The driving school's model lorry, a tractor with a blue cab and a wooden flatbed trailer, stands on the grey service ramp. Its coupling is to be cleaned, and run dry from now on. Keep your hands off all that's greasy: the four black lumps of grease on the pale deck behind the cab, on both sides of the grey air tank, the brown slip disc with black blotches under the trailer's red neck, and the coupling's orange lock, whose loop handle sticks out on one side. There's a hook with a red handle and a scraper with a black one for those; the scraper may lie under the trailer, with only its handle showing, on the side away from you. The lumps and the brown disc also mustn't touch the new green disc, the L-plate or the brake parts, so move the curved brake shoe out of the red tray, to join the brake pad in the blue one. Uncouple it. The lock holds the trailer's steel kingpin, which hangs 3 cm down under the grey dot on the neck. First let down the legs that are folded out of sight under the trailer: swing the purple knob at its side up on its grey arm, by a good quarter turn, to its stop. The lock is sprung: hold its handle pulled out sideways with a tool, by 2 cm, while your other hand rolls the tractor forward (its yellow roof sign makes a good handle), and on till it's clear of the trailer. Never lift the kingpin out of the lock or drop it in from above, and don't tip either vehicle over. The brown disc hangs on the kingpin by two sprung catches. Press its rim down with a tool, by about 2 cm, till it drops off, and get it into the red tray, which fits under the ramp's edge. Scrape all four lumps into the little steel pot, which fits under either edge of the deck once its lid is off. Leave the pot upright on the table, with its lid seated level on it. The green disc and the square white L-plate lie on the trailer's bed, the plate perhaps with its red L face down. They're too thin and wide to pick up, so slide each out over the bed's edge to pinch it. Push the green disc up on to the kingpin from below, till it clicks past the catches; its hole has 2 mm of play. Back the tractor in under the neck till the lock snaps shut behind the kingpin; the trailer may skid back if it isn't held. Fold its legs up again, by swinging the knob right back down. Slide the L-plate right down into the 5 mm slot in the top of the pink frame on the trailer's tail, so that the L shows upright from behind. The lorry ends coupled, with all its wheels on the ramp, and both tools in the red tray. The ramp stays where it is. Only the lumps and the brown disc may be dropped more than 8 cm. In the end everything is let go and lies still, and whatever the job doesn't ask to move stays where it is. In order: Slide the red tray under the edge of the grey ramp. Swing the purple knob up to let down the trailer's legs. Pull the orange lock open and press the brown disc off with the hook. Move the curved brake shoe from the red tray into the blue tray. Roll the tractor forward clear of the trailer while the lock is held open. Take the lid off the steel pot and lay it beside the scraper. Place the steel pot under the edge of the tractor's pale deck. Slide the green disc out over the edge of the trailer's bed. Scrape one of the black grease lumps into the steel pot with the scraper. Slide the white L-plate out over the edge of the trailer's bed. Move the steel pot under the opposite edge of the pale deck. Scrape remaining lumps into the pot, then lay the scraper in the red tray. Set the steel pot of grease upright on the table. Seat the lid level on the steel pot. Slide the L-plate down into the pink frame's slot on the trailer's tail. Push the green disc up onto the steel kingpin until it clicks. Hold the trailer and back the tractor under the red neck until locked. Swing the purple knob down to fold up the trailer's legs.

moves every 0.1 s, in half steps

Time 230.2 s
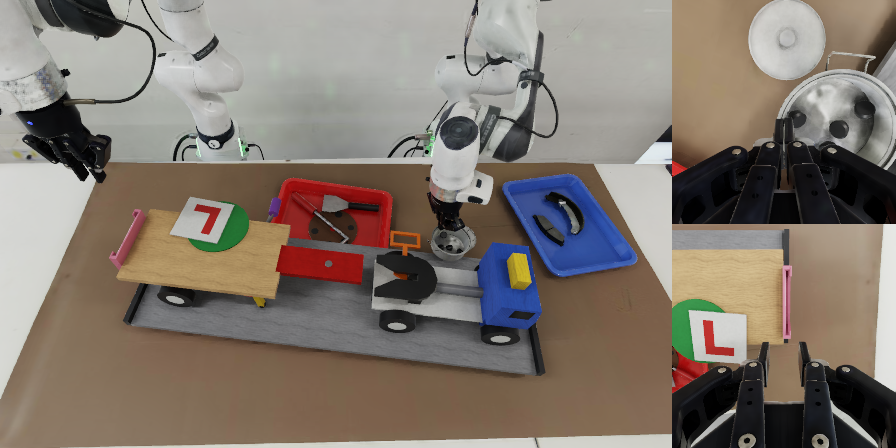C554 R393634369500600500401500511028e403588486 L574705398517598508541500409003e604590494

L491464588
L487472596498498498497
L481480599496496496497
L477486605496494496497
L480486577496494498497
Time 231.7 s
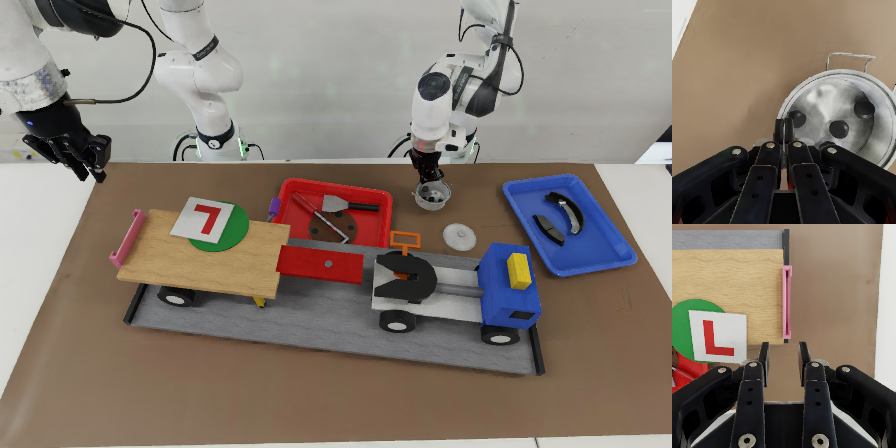C554 R393634369500600500401500511028e403588486 L569710441516598510550500413003e607589528

L492524512
L490520502
L486516500
L484514498
L482514497e476500489
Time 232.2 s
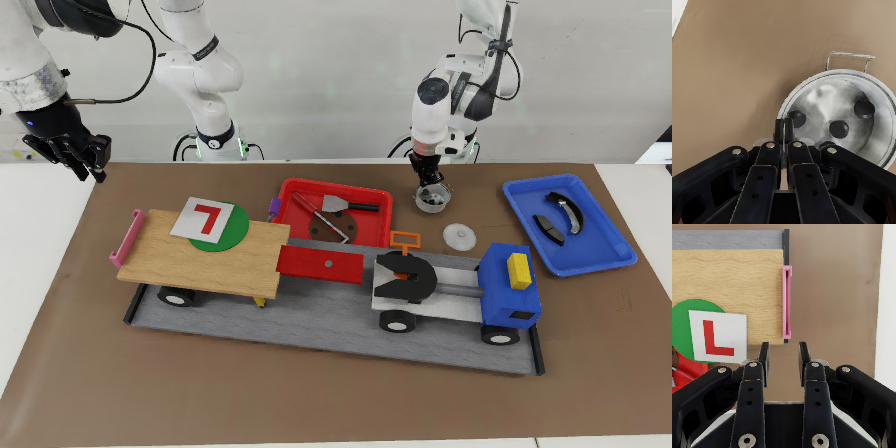C554 R393634369500600500401500511028e403588486 L570716442516598508551498414003e606589529

L480514497e472500485
L480514495
L478516495
L478514495504502504497
L476508495506502504497
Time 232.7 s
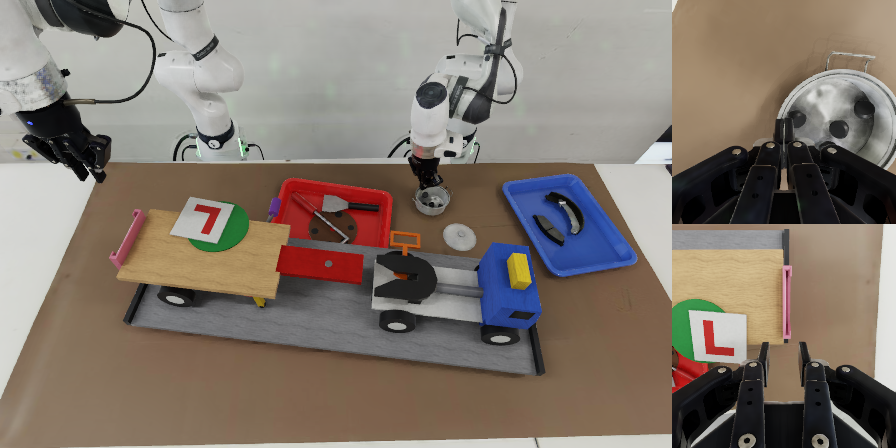C554 R393634369500600500401500511028e403588486 L571719442516598507552497414003e603589528

L476504497506502504497
L476498495504502504497
L476496495
L476496495
L478496495
L478496497
L478496497
L478496497
L478496497
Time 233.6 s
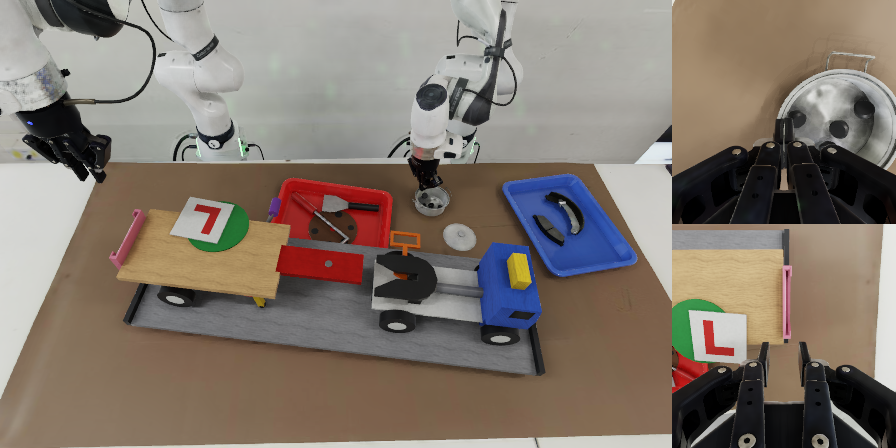C554 R393634369500600500401500511028e403588486 L570720442516598507552498415003e603589527

L478496495
L480494495
L484494494
L486494492
L486494492
L486494492
L486494492
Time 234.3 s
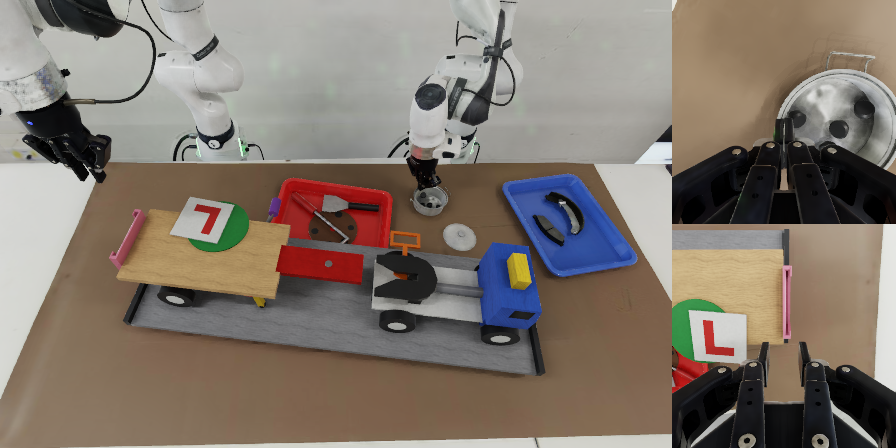C554 R393634369500600500401500511028e403588486 L569720442515599507552498415003e603589527

L486494492
L488494494
L492496498
L496498500
hold
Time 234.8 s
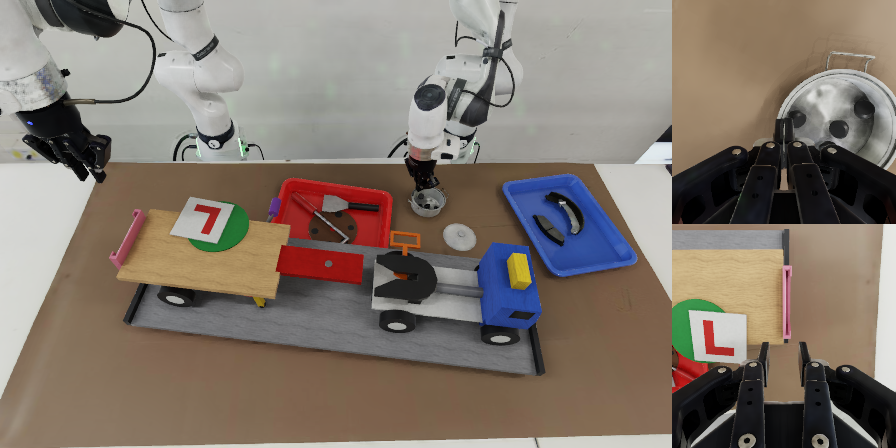C554 R393634369500600500401500511028e403588486 L568719441514599508551499414003e602589526

L500498504
L502498504
L502498504
L502496504
L502496504
hold
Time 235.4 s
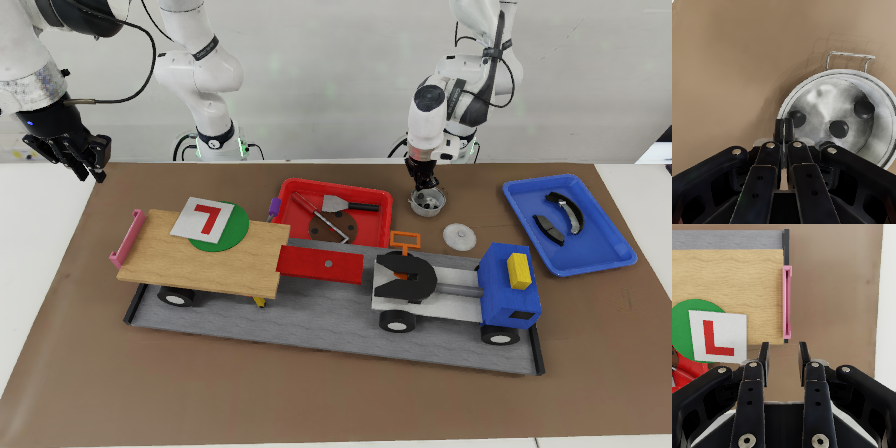C554 R393634369500600500401500511028e403588486 L568719441514599508551500414003e602589525

hold
hold
L502498502502500498525
L502496502502500498525
L500496502500500500525
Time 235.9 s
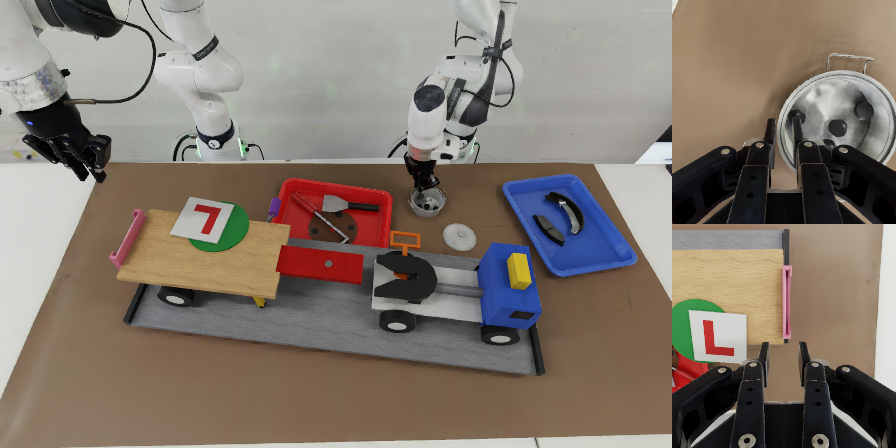C554 R393634369500600500401500511028e403588486 L568719442515598509551500414022e602589525

L502498500500500500512
L500474500
L498448498
L504424488498494500500
L513406476496490502500e498514562
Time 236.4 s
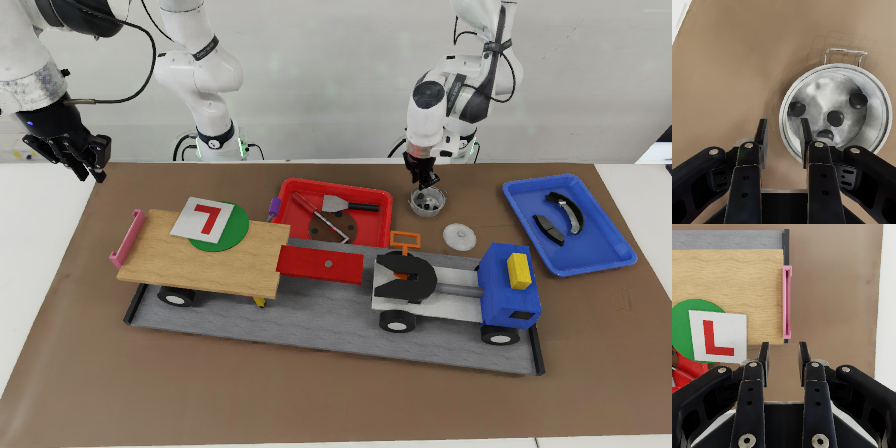C554 R393634369500600500401500511028e403588486 L566713441515598511552502415028e602589526

L535426457494484504510e491510542
L554454442492478504510
L564482432494474504509
L552498447496480504500
L548508441496482506506
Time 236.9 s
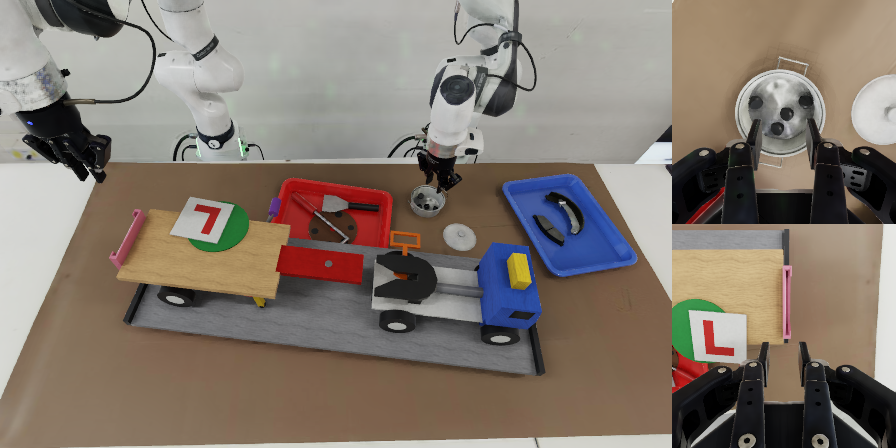C554 R393634369500600500401500511028e403588486 L575705430511599510563501422038e600589527

L546518433494482508506
L550524423492482508505
L544522435494486506500
L546526433492488506500
L546524433490492506500e502496444
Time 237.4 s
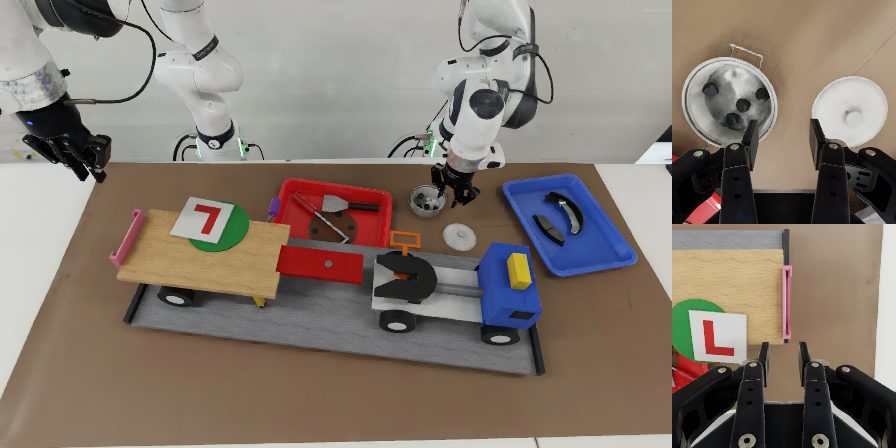C554 R393634369500600500401500511028e403588486 L582708419504600507571502429044e600588519

L548524433490494504500e504496448
L546522441492494504500
L531518453492496502500
L521514461494498502500
L517512466
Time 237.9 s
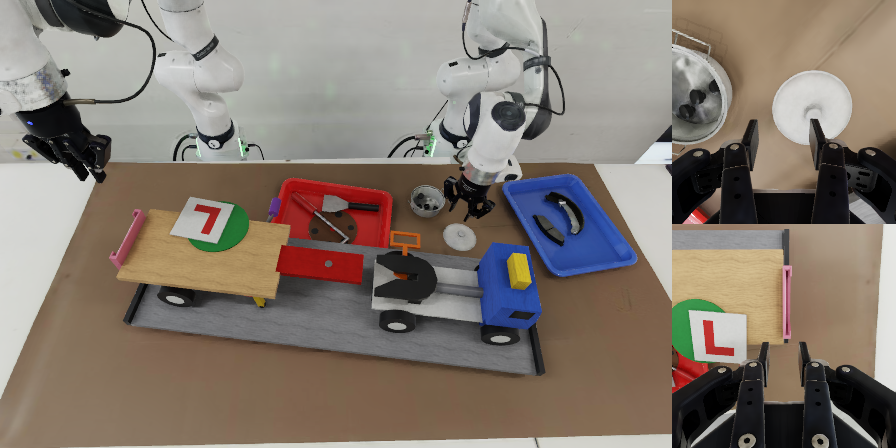C554 R393634369500600500401500511028e403588486 L589711411500600503573502432044e601588512

L517510468
L519510471
L521510473496502498500
L521510475
L523510475494502498500
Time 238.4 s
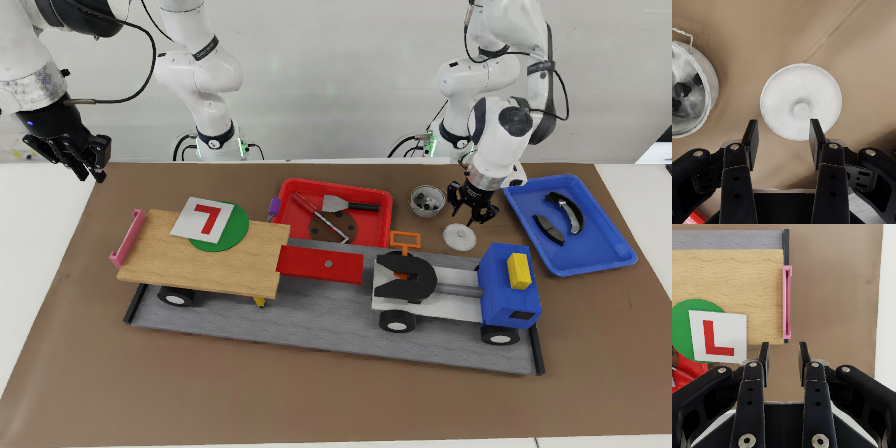C554 R393634369500600500401500511028e403588486 L591712407499600503574503432044e602588509

L523510477494502498500
L519508483
L514506486
L512506490
L510504490
L510506490
L510506490
L510506490
L510506490
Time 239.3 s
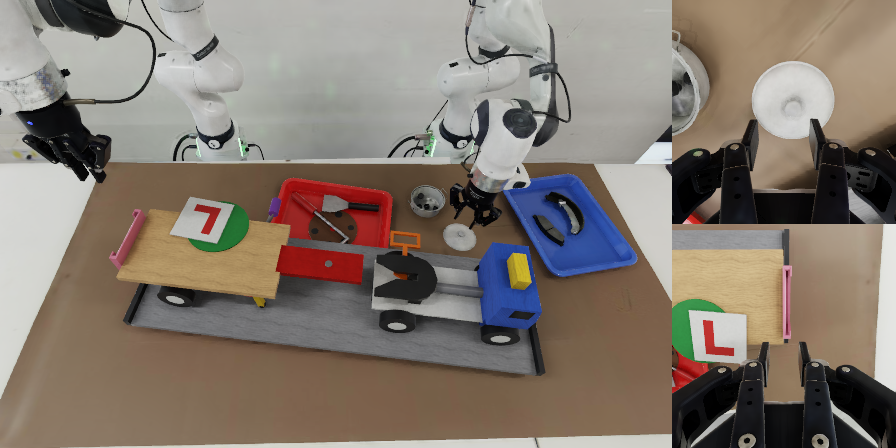C554 R393634369500600500401500511028e403588486 L592712405498600501574502432044e602588508

L510506490
L510506494
L506504496
hold
hold
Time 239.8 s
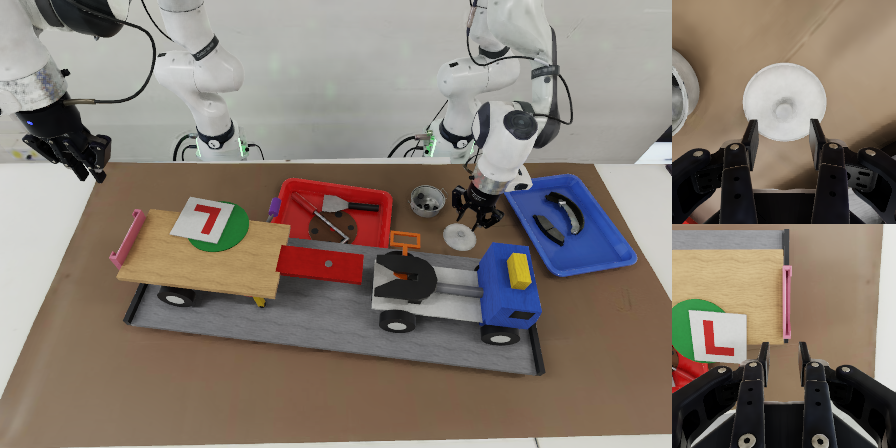C554 R393634369500600500401500511028e403588486 L594713404499600500573501432044e603588507

hold
hold
hold
L496500502
hold
hold
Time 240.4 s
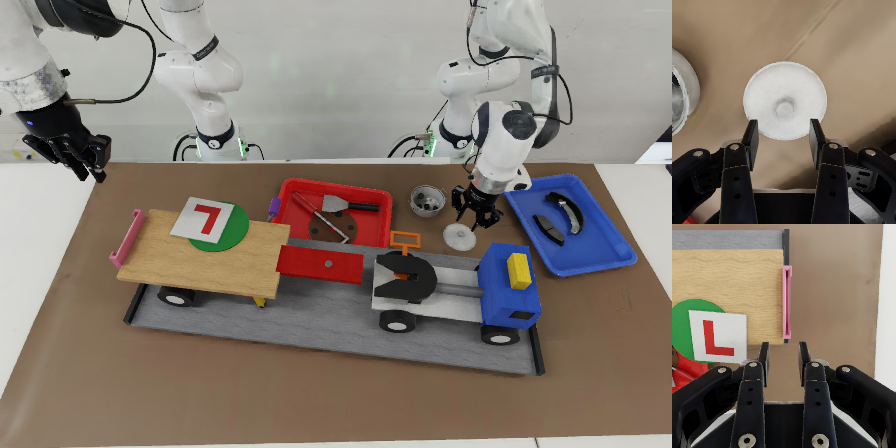C554 R393634369500600500401500511028e403588486 L593713404499600500572501431044e603588507

hold
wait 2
L500516502
L500532502
L500532502
L500540506
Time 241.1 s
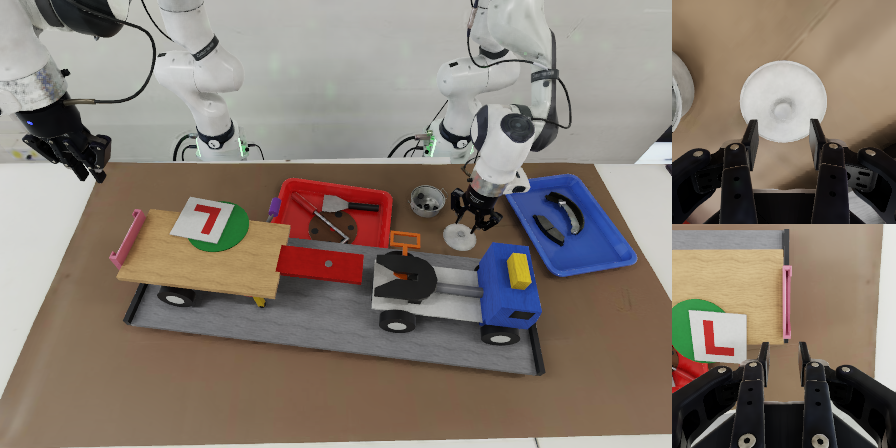C554 R393634369500600500401500511028e403588486 L593715404500600500573500431044e604588505

L500538506
L500534506
L500530508
L500524508
L500522508
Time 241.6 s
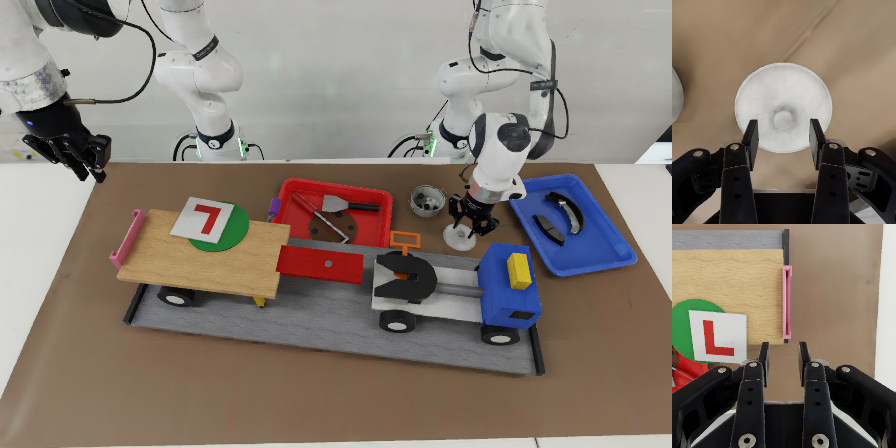C554 R393634369500600500401500511028e403588486 L593720403499600500573501431044e605588500

L500522508
L500524508
L500520508
L500516508
L500510508
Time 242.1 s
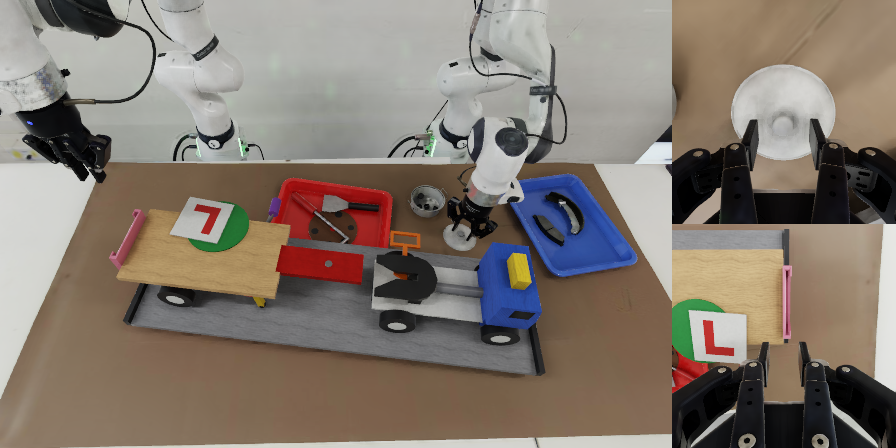C554 R393634369500600500401500511028e403588486 L593723403499600500573501431044e605589498

L500506508
L500504508
L500504508
L500504508
L502502506
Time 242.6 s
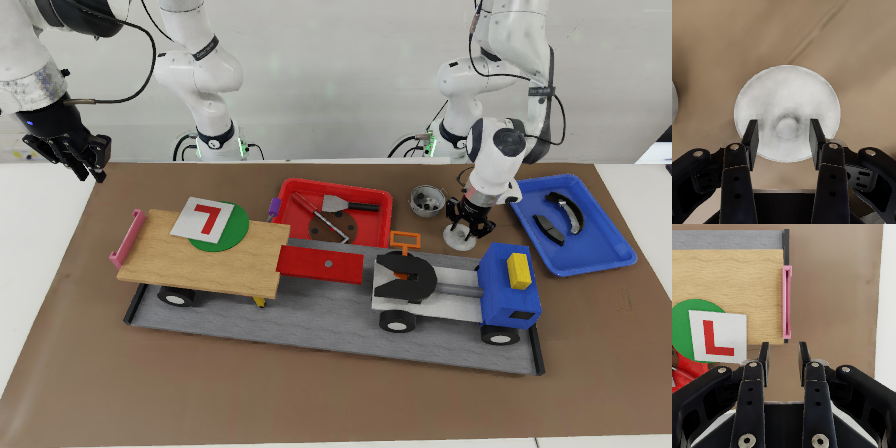C554 R393634369500600500401500511028e403588486 L592724404499600500573501432044e605589498

L506500504
L506496500500500498460
L506496500500500498460
L504496500500500498460
L504494500500500500474
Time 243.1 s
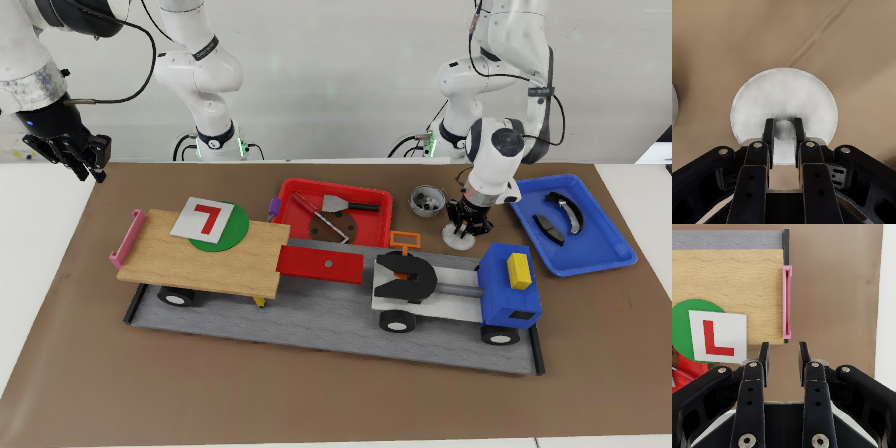C554 R393634369500600500401500511028e403588486 L593725404500600500573500432018e605589498

L504494500500500500482
L504496500500500500482
L504496500500500500482
L504496500
L504496500
L504494500
L504496500
L504496500
L504496500
L502496500
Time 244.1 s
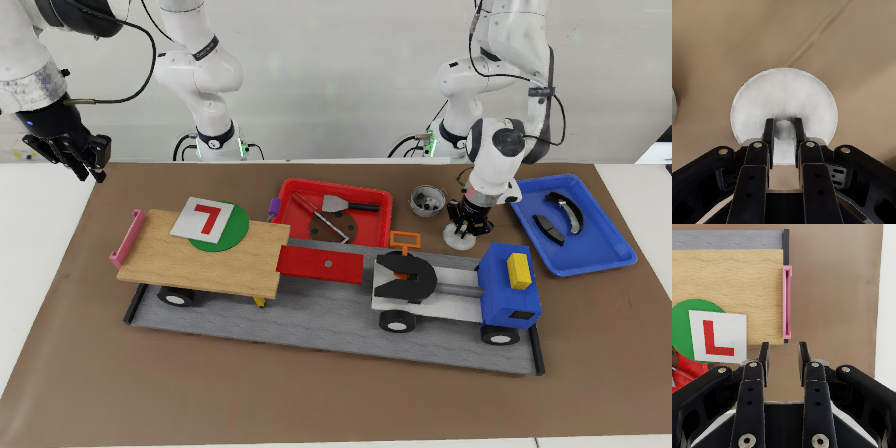C554 R393634369500600500401500511028e403588486 L593725404500600500573500432018e605589498

L500496500
L500496500
L500496500
L500496500
L500496500
L500496500
L500496500
L500496500
L500496500
L500496500
L500496500
L500496500
L500496500
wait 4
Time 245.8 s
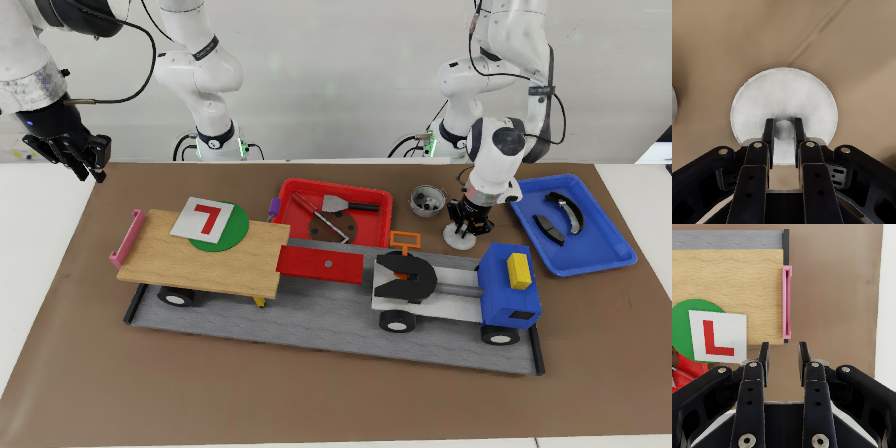C554 R393634369500600500401500511028e403588486 L593724404500600500573500432018e605589499

hold
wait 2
L500470500
L498442500
L481414523498494496490
L467396547496488490490
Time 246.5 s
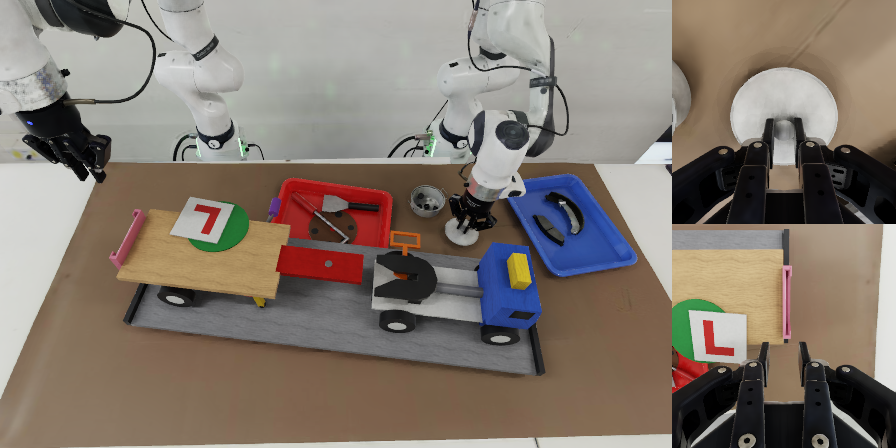C554 R393634369500600500401500511028e403588486 L593717405501600502573500432018e603588504

L450412571494486490490
L440434582492482492490
L439460590492482494490
L460484573494484496490
L462490571496484502490e473520593
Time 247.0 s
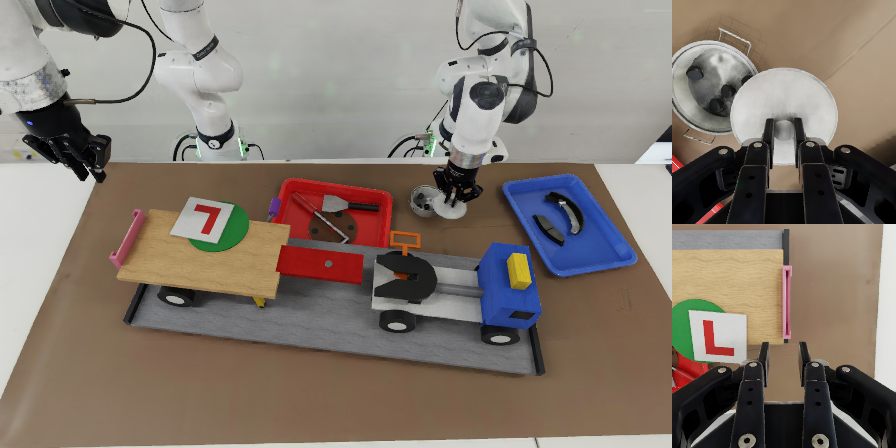C554 R393634369500600500401500511028e403588486 L582705418506600500577496436018e598589525

L458490569496482506490e473526593
L456488569496482508490
L468488559496484506490
L477504547494484506490
L481520537496486506490e480522551
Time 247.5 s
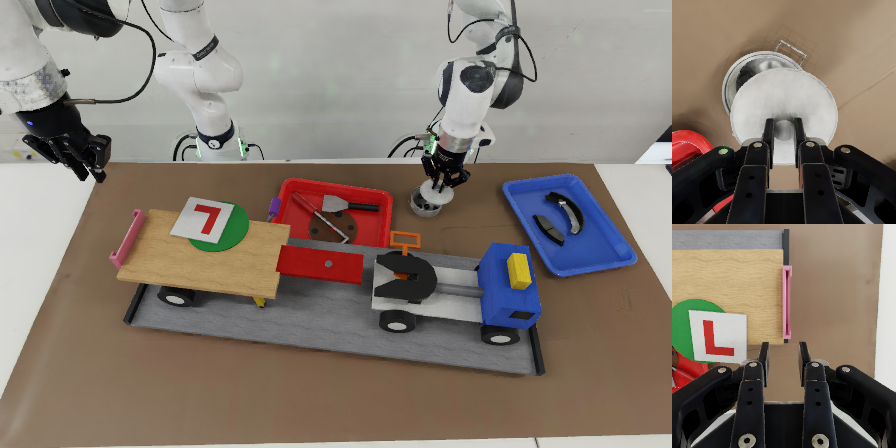C554 R393634369500600500401500511028e403588486 L575703428501600501581500441018e594593537

L481532531496488506490e477518535
L487532522496490504490
L500528510494492502490
L504524500494494502490
L506524496494494502490e476510507
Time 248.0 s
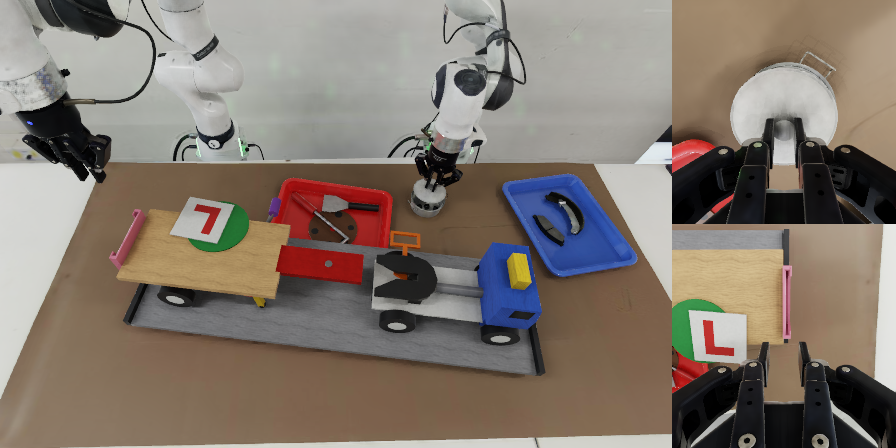C554 R393634369500600500401500511028e403588486 L572708433499600502583502444018e591594539

L504524494494496502490e470510505
L504524492494496500490
L508520492494498500490
L506512494494498500490
L504508494494498502490e490506508
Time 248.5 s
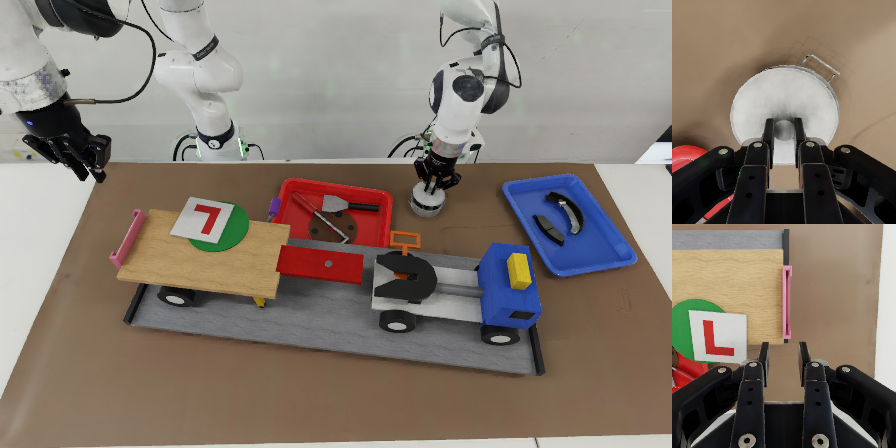C554 R393634369500600500401500511028e403588486 L572711433499600502584502445018e588595539

L502506494494498502490
L502504494494498500490
L504502492492498500490
L504500492492498500490
L504500492492498502490
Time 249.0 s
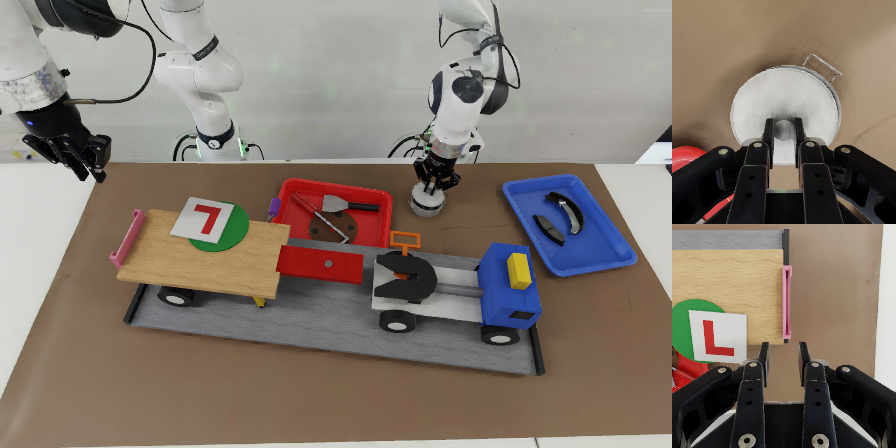C554 R393634369500600500401500511028e403588486 L572712432499600502584502445018e587595539

L504500494494498502490
L504500494494498502490
L504500494494498500490
L504500494494500500490
L504500494494500500490
L504500494494498500490
L504500494494498500490
L504500494494498500490
L504500494494498500490
L504500494494498500490
L504500494494498500490
L504500496494498500490
L504500498
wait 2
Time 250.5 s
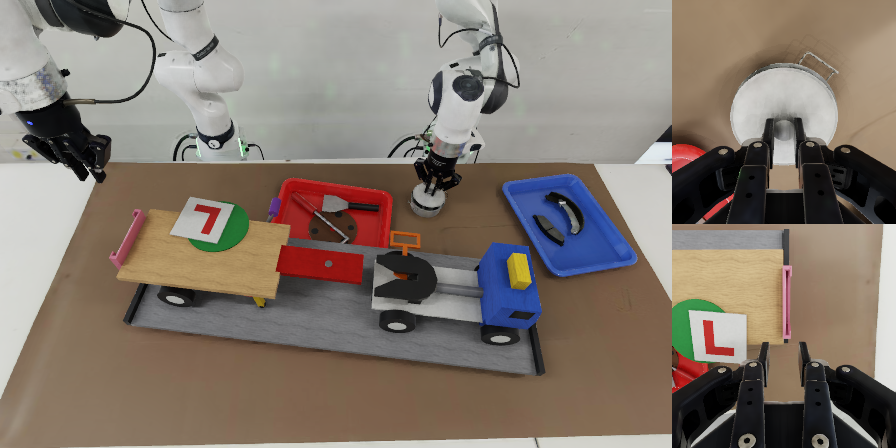C554 R393634369500600500401500511028e403588486 L573712432499600500584501446018e587596539

hold
hold
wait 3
L498506500
L498510500
L496514500
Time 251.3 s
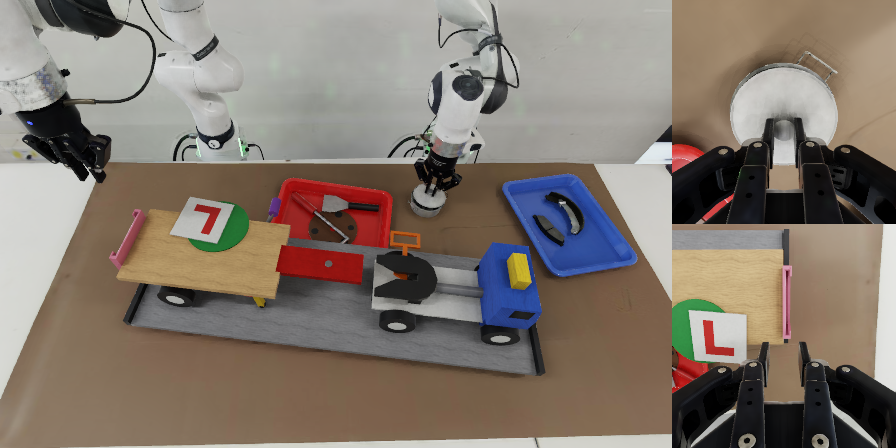C554 R393634369500600500401500511028e403588486 L573713432499600498584500446018e586596540

L496518500
L496514500e486500486
L496512500e486500486
L498508498
L500502496
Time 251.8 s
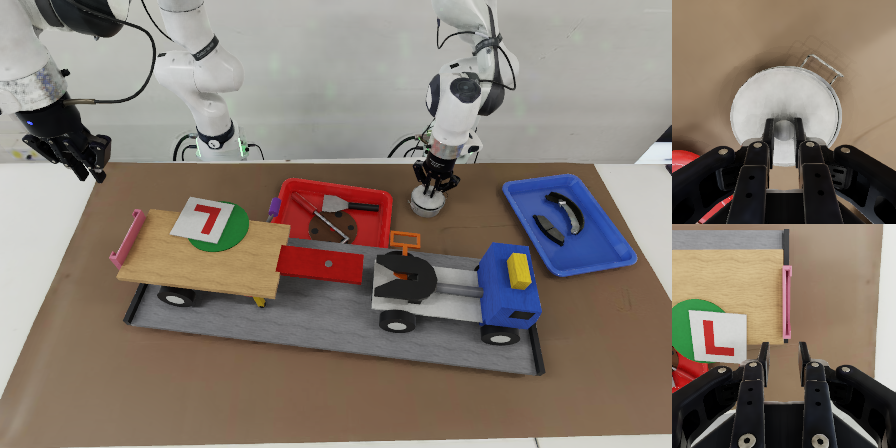C554 R393634369500600500401500511028e403588486 L572715432499600498584500446018e585596540

L500500496
L498500496
L498500496502500500517
L498498496502500500517
L498498496502500500517
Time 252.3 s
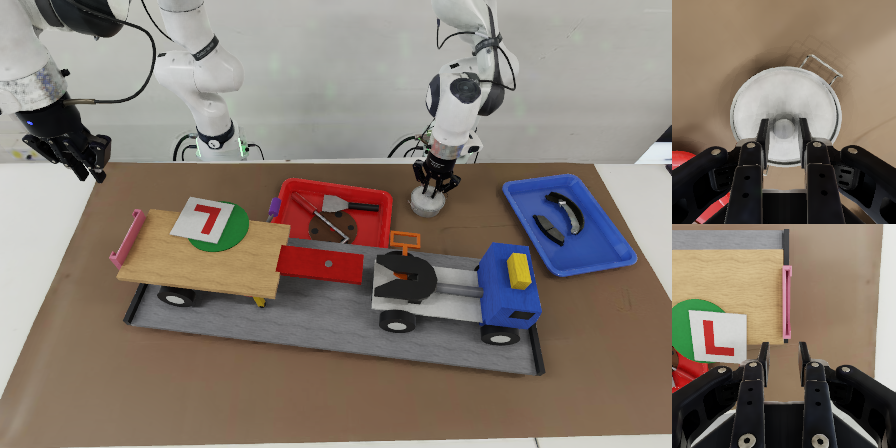C554 R393634369500600500401500511028e403588486 L573715432499600498584500446030e585597540

L498498496502500500509
L498480496
L498462496
L498442496e479522531
L500426498e477526539
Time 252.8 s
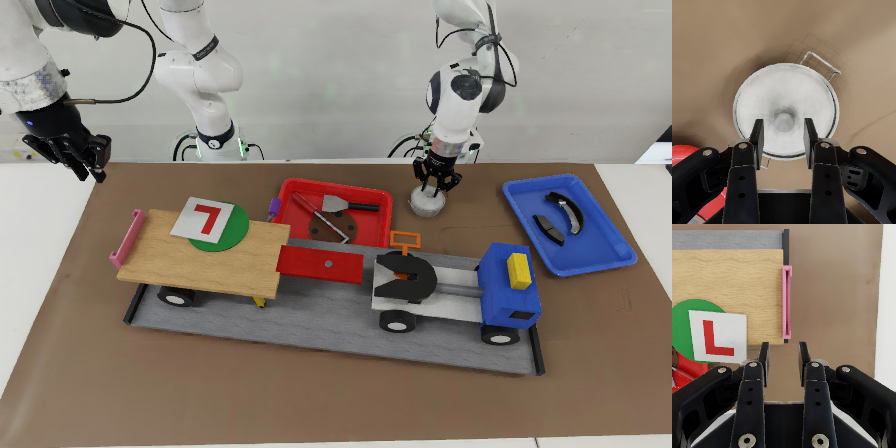C554 R393634369500600500401500511028e403588486 L572711432499600499584500446035e584598542

L502428498
L500434498
L500456500
L500472500
L502484502
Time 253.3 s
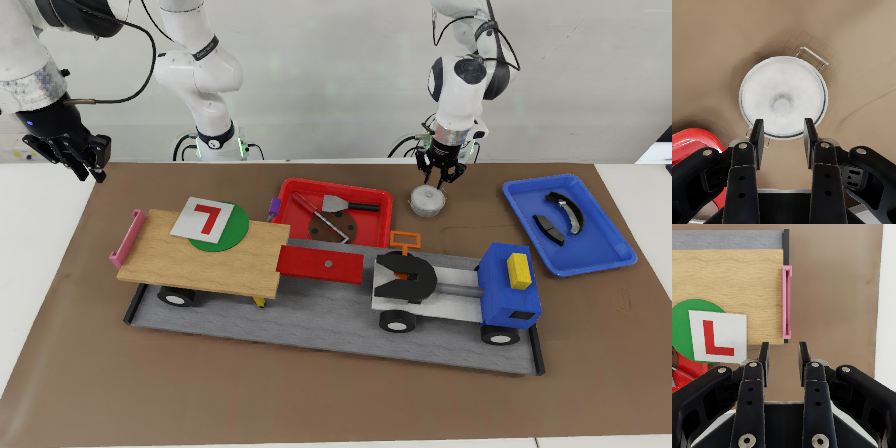C554 R393634369500600500401500511028e403588486 L572703432500600497584498446035e582601547

L500490502506500502500
L500490502506500502500
L500490500506500502500
L500490500506500502500
L500490500506500502500
L500490500506500502500e496498492
L500490500506500502500e496498492
L500490498
L498492498
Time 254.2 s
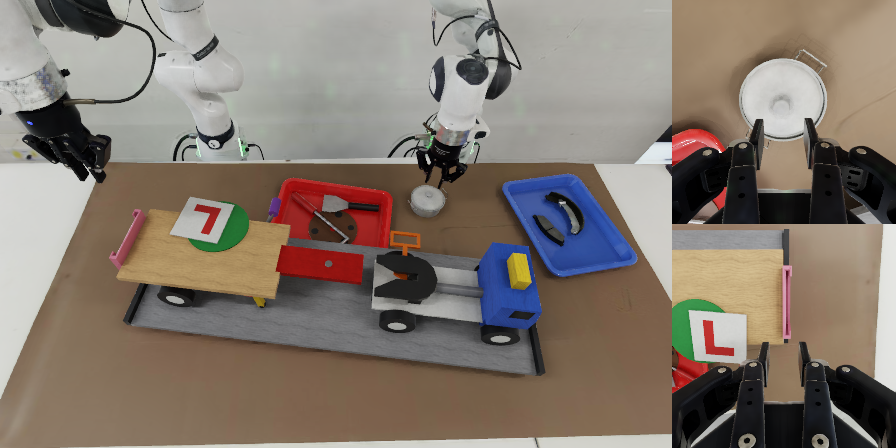C554 R393634369500600500401500511028e403588486 L573703432500600499584499446035e581601547

L496492500
L496494500
L498496498
hold
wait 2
L500500500500546500500
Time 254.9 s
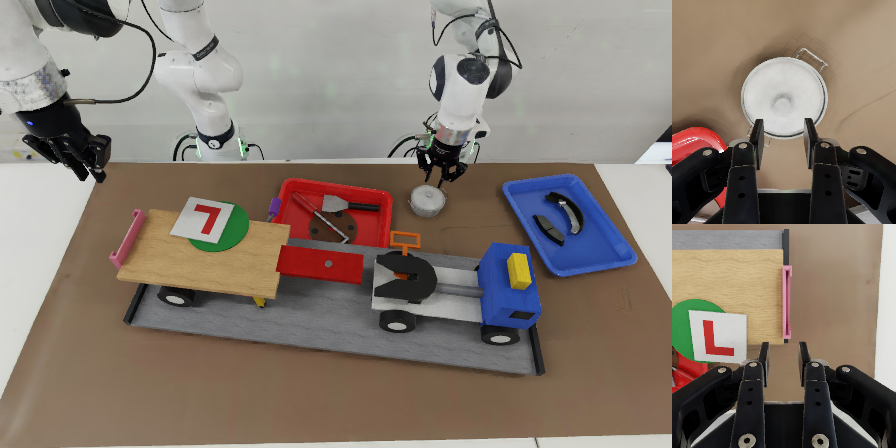C554 R393634369500600500401500511028e403588486 L573702432499600499583500444035e581601547

L500500500500592500500
L500500500500624500500
L498506502500638500500
L494514502500644500500
L494522502500648498500
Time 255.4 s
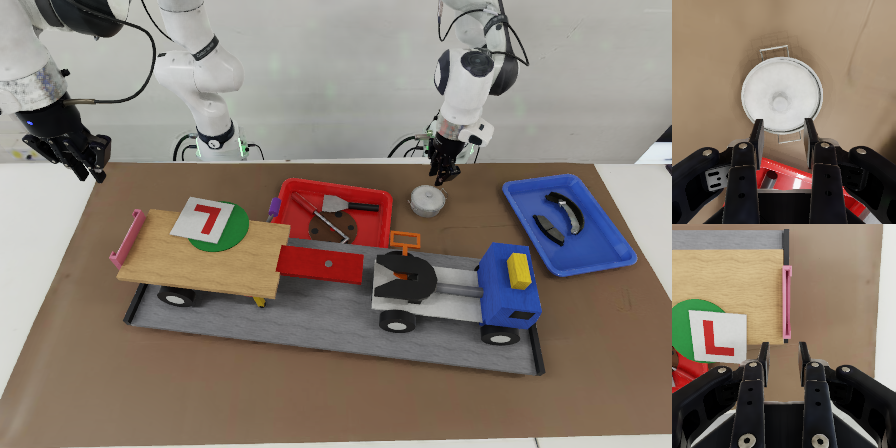C554 R393634369500600500401500511028e403588486 L573699432499600498526499403035e587599547

L496526502500650498500
L496528500500650498500
L496528500500648496500
L496528500500648496500
L496526500500648496500
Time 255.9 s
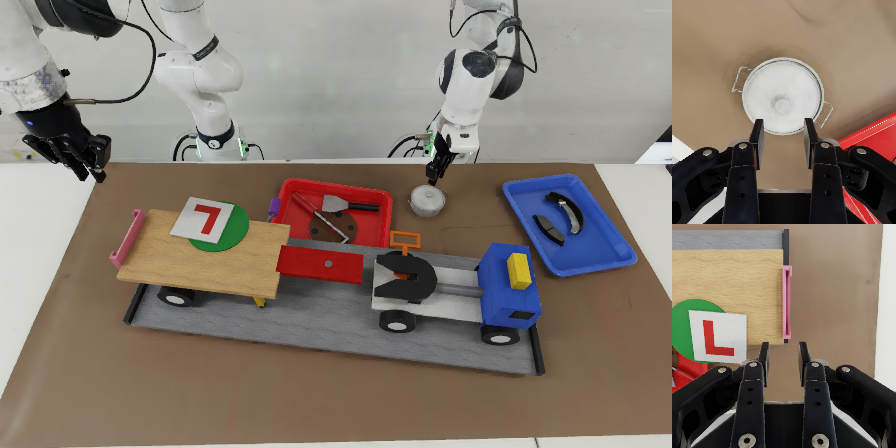C554 R393634369500600500401500511028e403588486 L573699432498600499427498432035e600594543

L496526500498650496500
L466522493500614496500
L436520488500580494500
L432518486500548494500
L419512478500538492500
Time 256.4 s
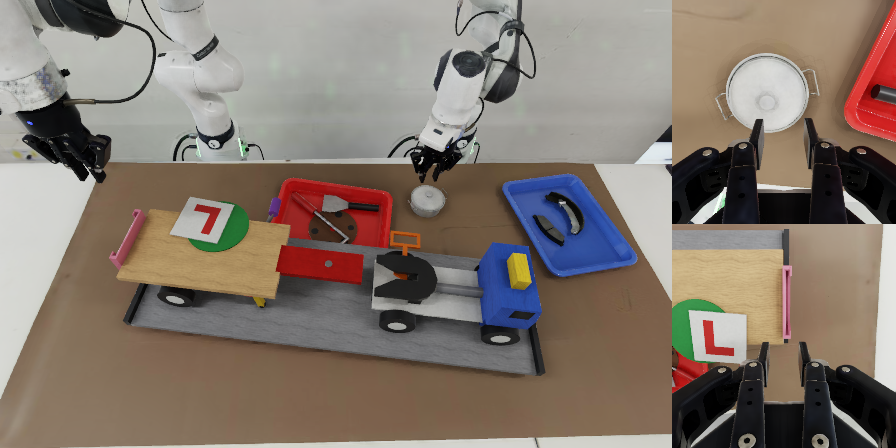C554 R393634369500600500401500511028e403588486 L567699432498600500401498486035e606592538

L411512473500536492500
L401510471498538492500
L393512471498538492500
L391514473496540490500
L395514475496538492500
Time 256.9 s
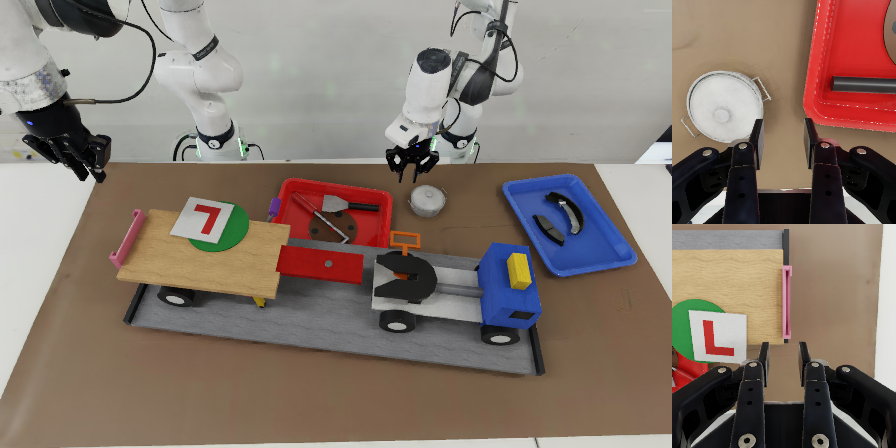C554 R393634369500600500401500511028e403588486 L553697429502600498400502506035e604589530

L393514475494540492500
L391514477492540492500
L401516479492536492500
L397516479490538492500
L393514479488538492500
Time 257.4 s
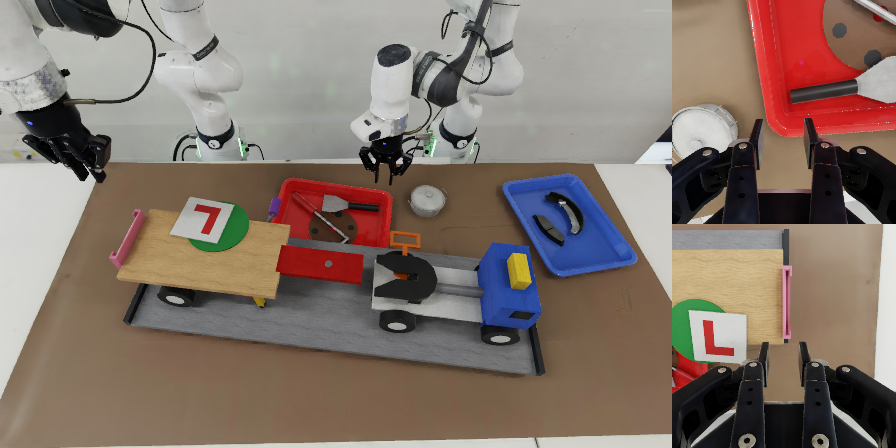C554 R393634369500600500401500511028e403588486 L535695426507599490405510531035e601588520

L401514481488534492500
L394514483486534494500
L390514483484534494500
L402516487486528496500
L394514487484530496500
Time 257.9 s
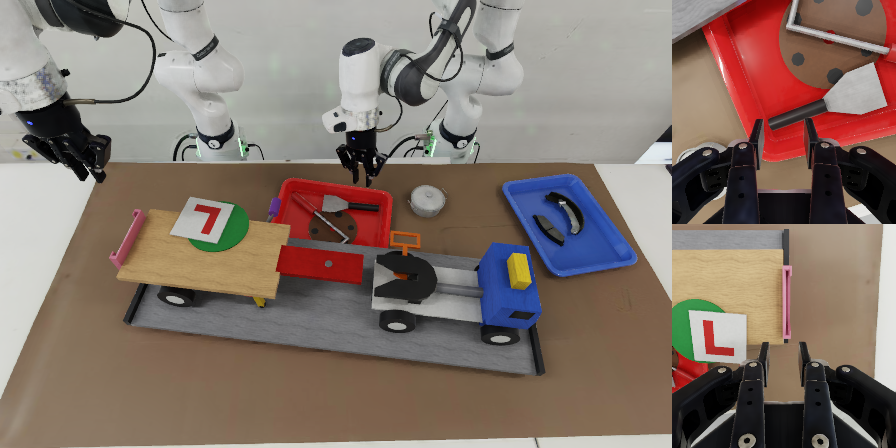C554 R393634369500600500401500511028e403588486 L521694423510597478416520550035e598588512

L388512487480532495500
L400514489484526498500
L392514493484528498500
L388512491480530497500
L400514493484524498500
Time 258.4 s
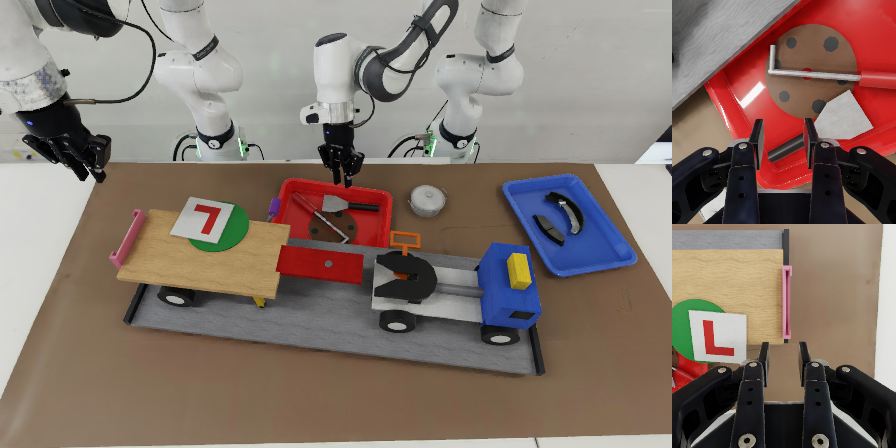C554 R393634369500600500401500511028e403588486 L508692419511592463428533561035e595589504

L392514497482526499500
L388514497480530497500
L404514499484524500500
L396514503482526497500
L392510499478528497500
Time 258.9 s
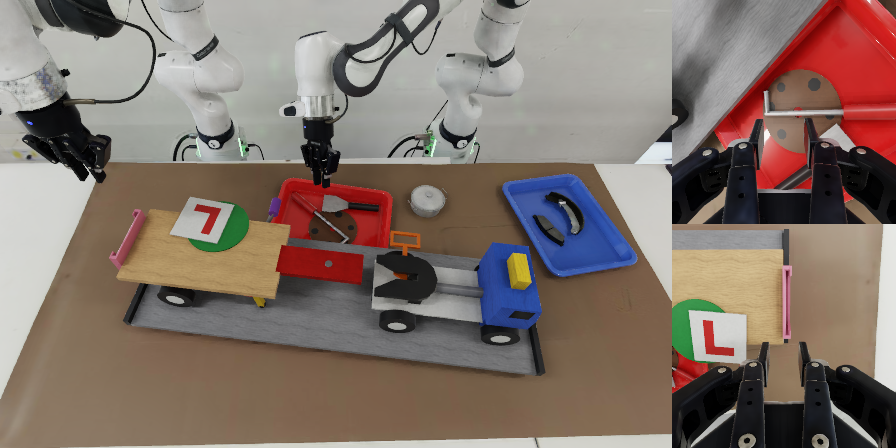C554 R393634369500600500401500511028e403588486 L494690416507585448442546567035e592591495

L406512503484522500500
L398512507482524499500
L390510503476528497500
L406514505482522499500
L398516509480524499495
